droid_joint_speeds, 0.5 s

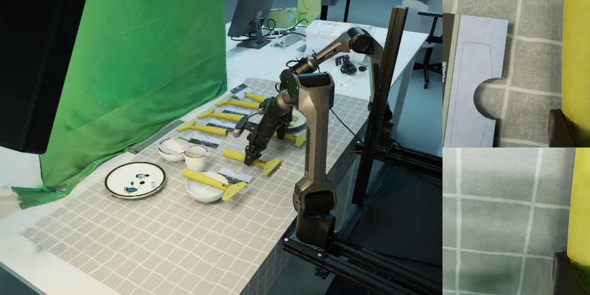R joints 31 108 -64 -5 44 24, 292 -120 21, 3 1 -100, 16 -99 0, 24. L joints -43 101 -54 31 36 -76, 300 105 25, 37 4 -93, 16 -99 2, 24. Camera -250 1087 746, 48 -71 -52, -83 -56 0

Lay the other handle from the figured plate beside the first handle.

[0.00, 0.00, 0.00, 0.00, 0.00, 0.00, 0.87, 0.00, 0.00, -0.01, -0.01, 0.01, 0.01, 0.87]
